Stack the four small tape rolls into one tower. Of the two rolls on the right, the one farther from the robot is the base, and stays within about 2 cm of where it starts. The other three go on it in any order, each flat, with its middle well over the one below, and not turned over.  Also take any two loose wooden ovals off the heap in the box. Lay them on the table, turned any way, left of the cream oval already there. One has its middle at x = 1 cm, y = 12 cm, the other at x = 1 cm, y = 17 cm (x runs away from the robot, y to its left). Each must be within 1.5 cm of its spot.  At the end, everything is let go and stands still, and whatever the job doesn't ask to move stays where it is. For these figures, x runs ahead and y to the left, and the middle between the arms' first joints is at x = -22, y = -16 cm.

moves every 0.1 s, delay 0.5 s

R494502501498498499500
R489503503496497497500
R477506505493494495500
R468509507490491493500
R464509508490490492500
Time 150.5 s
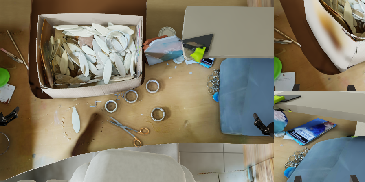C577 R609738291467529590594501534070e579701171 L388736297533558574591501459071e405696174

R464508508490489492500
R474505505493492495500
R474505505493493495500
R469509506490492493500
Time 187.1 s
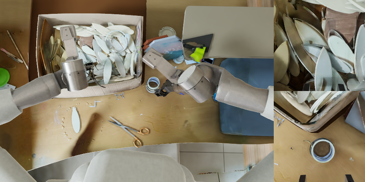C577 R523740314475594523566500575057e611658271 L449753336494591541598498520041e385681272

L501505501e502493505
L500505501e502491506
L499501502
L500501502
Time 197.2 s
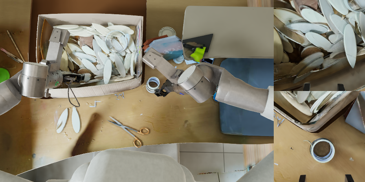C577 R522740314475594523566500575057e611658271 L452734324521592533596486477041e374667257

L508500500e506501506
hold
hold
hold
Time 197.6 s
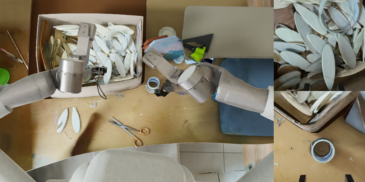C577 R522740314475594523566500575057e611658271 L468735328514592537598492482041e384671274

hold
L500506501499499501500
L501512502
L501511501498500501500
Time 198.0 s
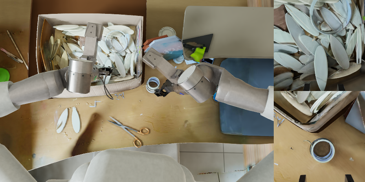C577 R522740314475594523566500575057e611658271 L470736328514592537598492483041e387672278

L501511501497499501500e504493506
L501513502497499501500e505492507
L500514503497499501500
L500515503497499501500
L501516502497499501500
L501513501497499501500
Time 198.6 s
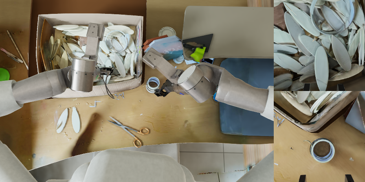C577 R522740314475594523566500575057e611658271 L470740329512593534598493484041e389672279

L501513501497499501500e507497507
L501514501497499501500e507496507
L500513503
L501512502498499501500
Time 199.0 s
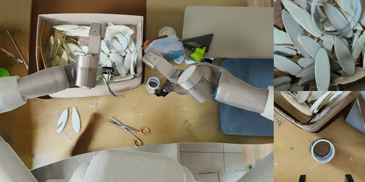C577 R522740314475594523566500575057e611658271 L470746330510595530599494486041e392671282

L500511501
L500510501498499501500
L500510501
L501508500498500501500
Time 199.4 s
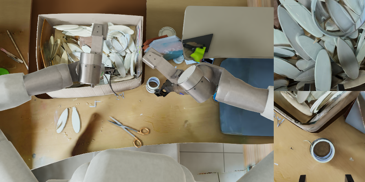C577 R522740314475594523566500575057e611658271 L471751331509596527599495488041e394671284

L501507500
L501507500
L500507500
L500507500
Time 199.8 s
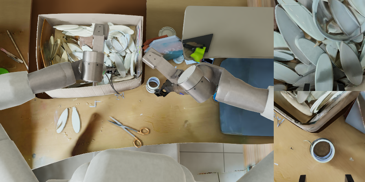C577 R522740314475594523566500575057e611658271 L471754332507596525599495489041e396673285

L500506501
L500506500
L500504500
L501504500
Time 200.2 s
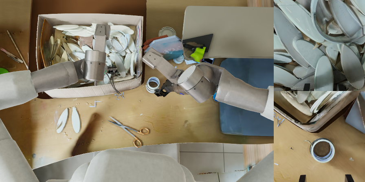C577 R522740314475594523566500575057e611658271 L471756332507597525599496489041e397673286

L501504500
L500503499500500500479
L500502499500500500479
L500501500500500500487
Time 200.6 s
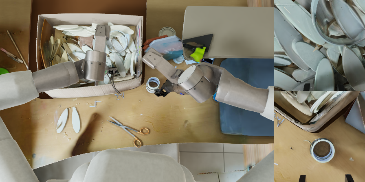C577 R522740314475594523566500575057e611658271 L471758332507597525599496489041e397674286

L500501500500500500491
L500501500500500500491
L500501500500500500491
L500496499
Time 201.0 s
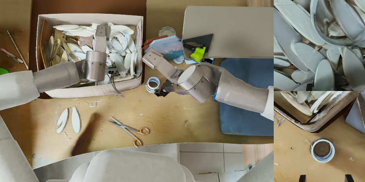C577 R522740314475594523566500575057e611658271 L471759333507597525599496489030e398674286

L499490499
L499491500
L500495502
hold
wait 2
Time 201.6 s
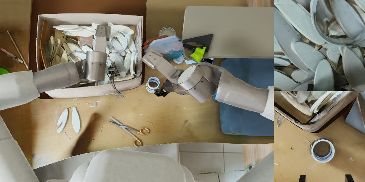C577 R522740314475594523566500575057e611658271 L471758332506597524599496489030e398674286

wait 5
L499492500501501498490e494499496
L498473501503502494490e481496486
L494451503507504490490e469492474
L490438503511505489490e463490466
L487440502512504491490e467490465
L490459499509503494490e479493475
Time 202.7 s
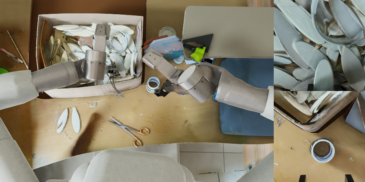C577 R522740314475594523566500575057e611658271 L471755332508597525599495489030e394673283

L495483500504501498490e491497489
L499497500
hold
hold
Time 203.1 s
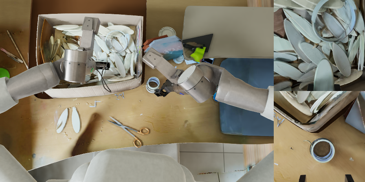C577 R522740314475594523566500575057e611658271 L467732333524590537596483480030e384670275

hold
L497500500e498500497
L490500500501501499490e493498490
L480500499502502498490e485496479
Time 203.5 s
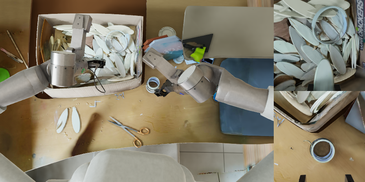C577 R522740314475594523566500575057e611658271 L467729333525589538596482479030e380669270

L469501496e481494469
L461503491501502499490e479492460
L455503485501503499490e478490450
L449504476498502500490e480488444
L447504468496502501490e485485440
L447505460495501502490e490483437
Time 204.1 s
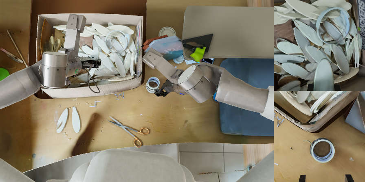C577 R522740314475594523566500575057e611658271 L460729332527588539595481476030e376667262

L450505453494500502490e496483437
L455504449492500502490e502482439
L460504448491499502490e506482445
L467503451491498501490e510484452
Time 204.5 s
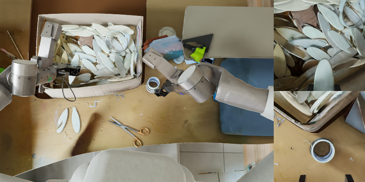C577 R522740314475594523566500575057e611658271 L438730322530589535594480471030e368662238

L475502456492497501490e511487460
L482502466493497501490e510490471
L490501479496499500490e506493483
L496500491e503497492
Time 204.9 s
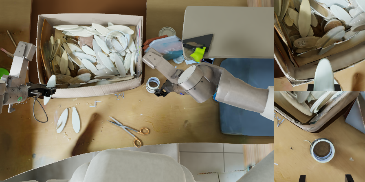C577 R522740314475594523566500575057e611658271 L422731304528592526594479472030e367656218

L499500497
hold
hold
hold
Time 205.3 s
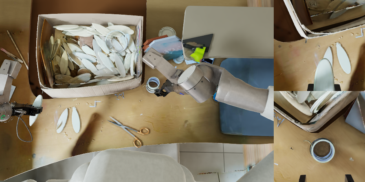C577 R522740314475594523566500575057e611658271 L414732290527594519595477477030e370652205

L499509501500500502490e498500505
L498530506500500505490e494502516
L500555506501501508490e490506530
L504570499500502509490e490510537
L509571488499502508490e492513538
L511560483500503507490e494513533
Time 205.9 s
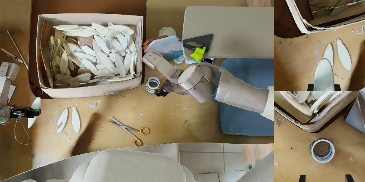C577 R522740314475594523566500575057e611658271 L413733290526595519595479477030e370652207

L509539483499503504490e497510521
L506517489e499505509
L501504498
hold
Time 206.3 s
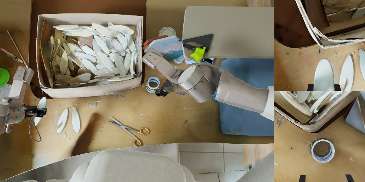C577 R522740314475594523566500575057e611658271 L413757293513596523597493475030e367654217

hold
hold
L500502500
L500504500
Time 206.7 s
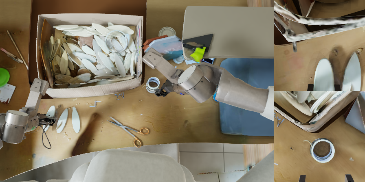C577 R522740314475594523566500575057e611658271 L416766289510597522596496473030e366657223

L499505499
L499505499500499501490
L500505499
L501504499
L500502499500500500514
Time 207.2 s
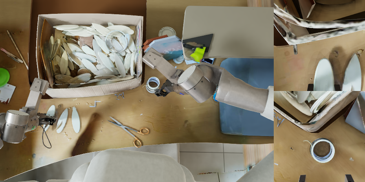C577 R522740314475594523566500575057e611658271 L415767289510597523596496473030e366658224

L500500499500500500512
L500500499500500500509
hold
hold
